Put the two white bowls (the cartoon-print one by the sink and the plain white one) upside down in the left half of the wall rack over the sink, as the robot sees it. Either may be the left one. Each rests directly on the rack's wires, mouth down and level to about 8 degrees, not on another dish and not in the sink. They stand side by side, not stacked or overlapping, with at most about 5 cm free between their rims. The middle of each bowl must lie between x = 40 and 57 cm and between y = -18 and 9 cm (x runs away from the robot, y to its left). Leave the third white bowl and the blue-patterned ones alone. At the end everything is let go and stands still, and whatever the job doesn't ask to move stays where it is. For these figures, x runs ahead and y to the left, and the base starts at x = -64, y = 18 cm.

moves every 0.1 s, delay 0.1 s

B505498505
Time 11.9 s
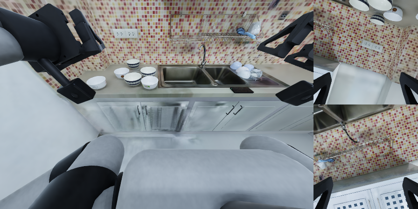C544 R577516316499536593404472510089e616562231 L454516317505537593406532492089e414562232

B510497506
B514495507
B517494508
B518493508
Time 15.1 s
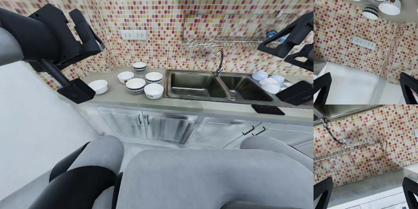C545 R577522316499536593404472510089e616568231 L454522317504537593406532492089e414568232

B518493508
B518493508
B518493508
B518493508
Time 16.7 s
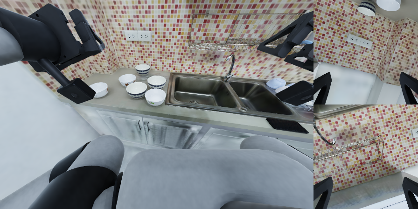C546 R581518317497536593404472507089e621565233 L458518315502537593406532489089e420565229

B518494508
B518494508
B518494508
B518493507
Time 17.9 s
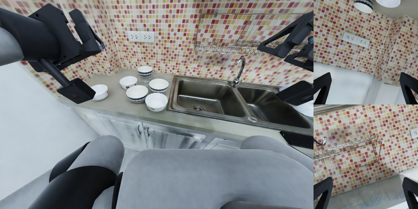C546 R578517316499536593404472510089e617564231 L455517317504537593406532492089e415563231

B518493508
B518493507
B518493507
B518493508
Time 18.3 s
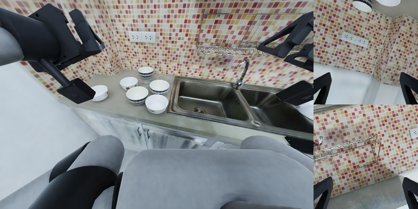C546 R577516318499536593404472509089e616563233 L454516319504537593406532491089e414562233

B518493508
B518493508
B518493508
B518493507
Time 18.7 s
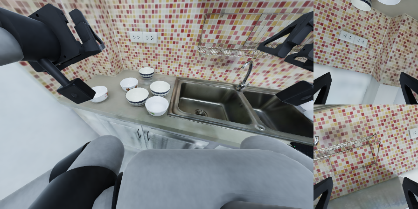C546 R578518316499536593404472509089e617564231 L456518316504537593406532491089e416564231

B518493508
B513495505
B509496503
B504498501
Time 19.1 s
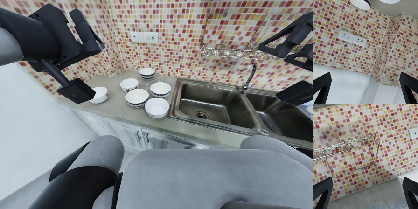C546 R579518317498536593404472509089e618564232 L456518317503537593406532491089e417564231

hold
hold
hold
L504509502496499499460
L508518503492499498460
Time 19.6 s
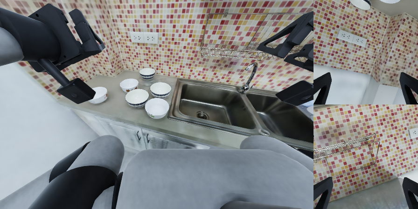C546 R579518317498536593404472509089e618564232 L456518317503537593406532490082e417564231

L513529505487499498465
L515534506484498498485
L513531506486498498500
L513531506486499498500
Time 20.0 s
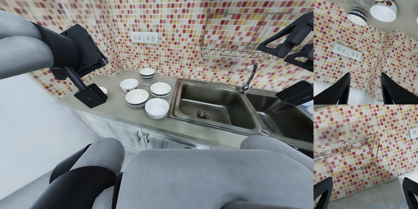C546 R579518317498536593404472509089e618564232 L460527318503551586408534483039e416562231

L514534506485499497500
L514531505486499498500
L514531504486499498500
L515534505484498497500
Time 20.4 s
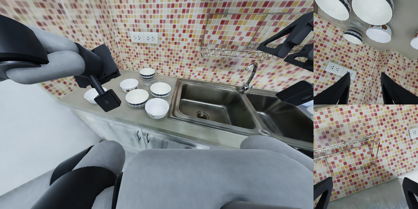C546 R579518317498536593404472509089e618564232 L465539321504565576409534475039e414559232

L513532504486498498500
L514531503486499499500
L515533504485499498500
L514531503486499498500
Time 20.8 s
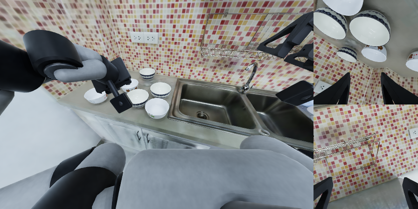C546 R579518317498536593404472509089e618564232 L470550323505578562412533466039e413554236

L514531503486499498500
L515533504485499498500
L514530503486499498500
L514528504487499498500
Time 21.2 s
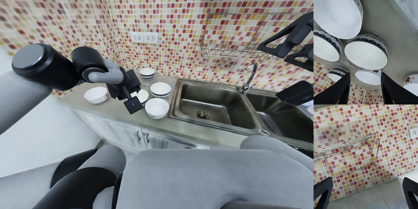C546 R579518317498536593404472509089e618564232 L476563325506589546413528458039e411549243

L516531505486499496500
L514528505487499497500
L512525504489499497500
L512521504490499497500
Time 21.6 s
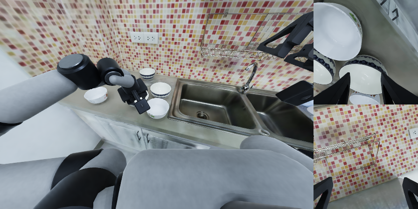C546 R579518317498536593404472509089e618564232 L481574327509595529415523452039e411544251

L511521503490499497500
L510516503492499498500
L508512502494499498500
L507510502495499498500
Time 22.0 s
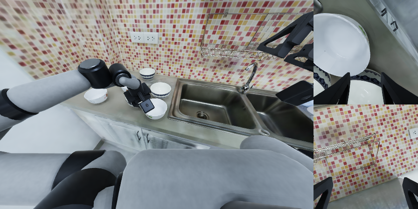C546 R579518317498536593404472509089e618564232 L484581328511598518416519448039e412540257

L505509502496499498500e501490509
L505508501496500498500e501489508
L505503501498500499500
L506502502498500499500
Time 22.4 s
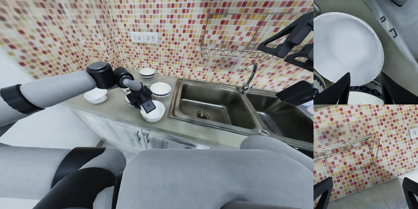C546 R579518317498536593404472509089e618564232 L485586329512598512418517446039e412538260

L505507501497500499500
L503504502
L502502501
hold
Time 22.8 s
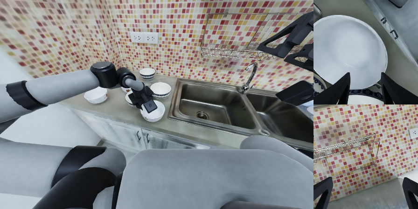C546 R579518317498536593404472509089e618564232 L486587329513599510417516446039e413536262

hold
hold
L490508495499499499500
L480514490
L480514490499499499500
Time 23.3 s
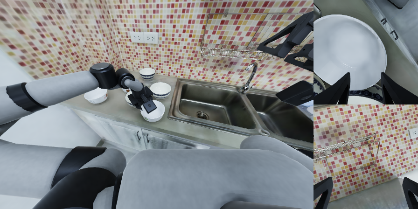C546 R579518317498536593404472509089e618564232 L485588328514599510418517446039e412538261

L490516494
L497518498
L500519498
L501512499
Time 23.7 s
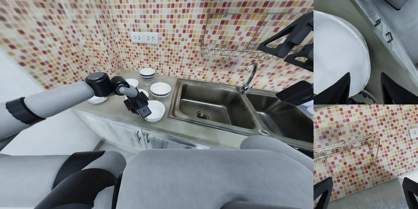C546 R579518317498536593404472509089e618564232 L481594327515599509419517444039e411543256

L502510500
L502509500
L502510500e499494504
L501509500e499493504
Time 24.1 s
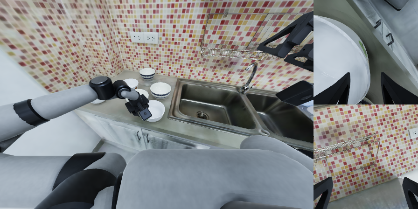C546 R579518317498536593404472509089e618564232 L481599326515599508419517444039e411544257

L501504502
L501502505
L501506502
L501504500
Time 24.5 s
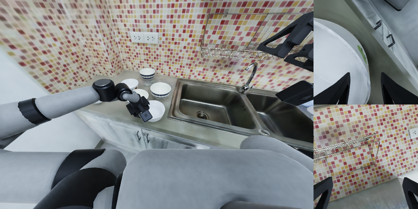C546 R579518317498536593404472509089e618564232 L482601327515599509418517445039e411542258

L500502500
hold
hold
L500502500501500500460
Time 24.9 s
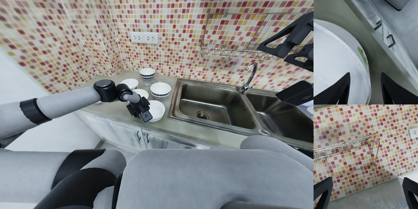C546 R579518317498536593404472509089e618564232 L482602327515599509418517445039e411542258

L500502500501500500460
L500502499500500500475
L500501500500500500495
hold
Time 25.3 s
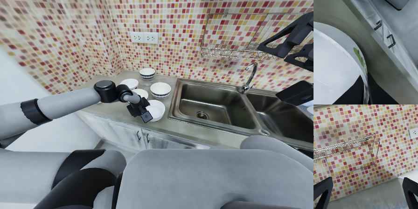C546 R579518317498536593404472509089e618564232 L482602327514599509418517445004e411542258

hold
R498500502499502502500
R497500504497503504500
R494500506495505507500 L501493499
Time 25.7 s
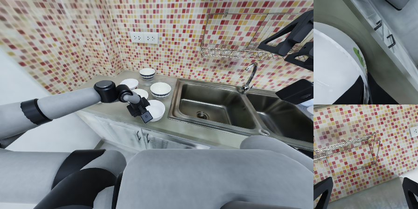C546 R579517318499536593405470510089e619564233 L482602327514599509418517445004e411542258

R491500508494507509500e505490511 L502487498
R489501510493508510500e506487513 L507474498505502500497
R488499510493508511500 L510464500511504500497
R492499506496505507500 L508472500509503500497
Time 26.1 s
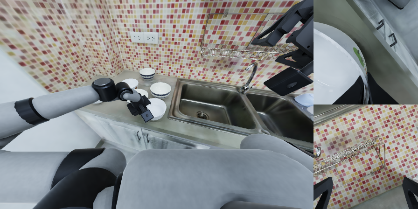C546 R576517321503544590412458523089e621559236 L484597327515598514417520448004e411542257

R491502507495506507500 L507476502510503499497
R489501510492508511500 L511473505514504499497
R487500511491509512500 L514473509517505498497
R486500511492509512500 L515480511516506498497
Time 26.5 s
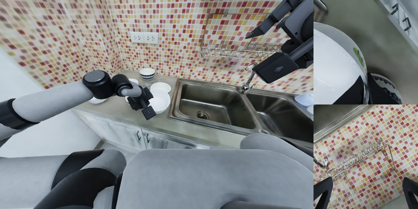C546 R573517325505552585423448536089e622552240 L488585329517593531415530456004e411543254

R487500511492509512500 L514483513517506498497
R487501511491509512500 L515482514518507499497
R487500511491509512500 L515485515517507499497
R488498511492510513500 L516485515517507499497
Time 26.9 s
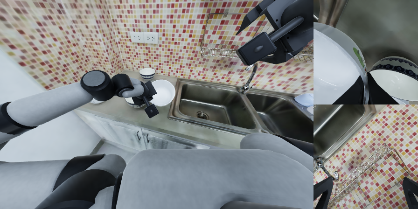C546 R568517329506563578439440552089e623542246 L493577336522583552413541472004e412544253

R488498511492510513500 L516484515518507499497
R488499510491509512500 L516483515518506498497
R487499510491509512500 L516484515517506498497
R487499511492510513500 L516483516518506499497
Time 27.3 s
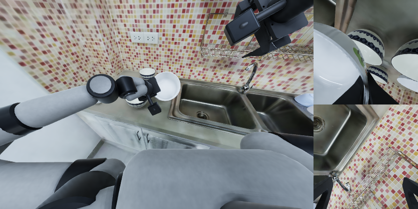C546 R564516334503572570460437567089e622531253 L498571342529567569413547490004e412545254

R487499511492510513500 L516483516518506499497
R488498511492509513500 L516484515518507498497
R487499511492509513500 L515485515518507498497
R487501511492509513500 L515486515517506499497
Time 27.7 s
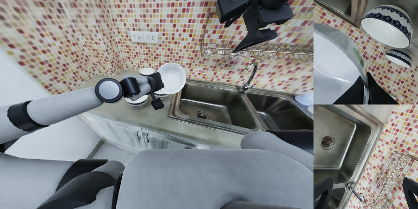C546 R560515338498580561483440578089e619520259 L504563349536547581413549510004e413544258

R487499512493510513500e487472509 L516484514518506499497
R487498512492510513500e486471507 L517484515518506499497
R487494511493510512500 L516483515517506498497
R487492511495510512500 L516482516518507498497
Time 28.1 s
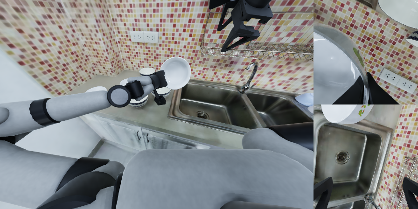C546 R555515343490586551505449586089e614510264 L510556355544525586416545529004e414543263

R488499512493510513500 L514481517518506498497
R488501512492510513500 L515482516518506499497e509485525
R488502513491510514500e485488512 L517482515518506499497e512483527
R487501512492509513500e485489512 L517479515519506499497
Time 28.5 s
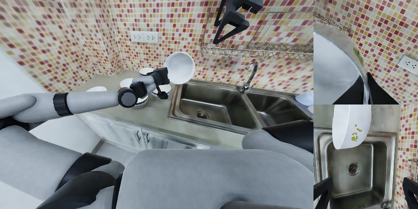C546 R550512347481587545526461588089e608504269 L515551362551503586420538546004e417540271

R494501508495506507500 L512482508513504499497
R494498505498504505500 L509491508509503499497
R494500504497504506500 L509493509509504499497e512484518
R494500506497504506500 L509490510510504499497e514479521
